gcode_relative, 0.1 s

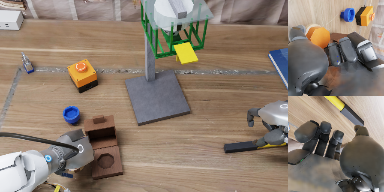R 489 -261 95, 8 17 -98, -99 -11 -10, 40, tips -52 -134 240, -50 -185 240, -11 -127 172, 11 -127 167, 23 -134 139. L 394 232 65, 39 51 -77, 79 -62 -1, 53, tips -79 134 221, -79 202 222, -32 148 127, -13 150 125, 2 166 111. Camera -5 -6 892, 60 6 -80, 7 -100 -2

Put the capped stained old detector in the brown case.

T1 G91 G1 X0.0 Y0.0 Z0.0 A0.0 B0.0 C0.0 S42.0
T2 G91 G1 X1.7 Y-5.7 Z0.7 A0.0 B0.1 C-0.3 S34.4
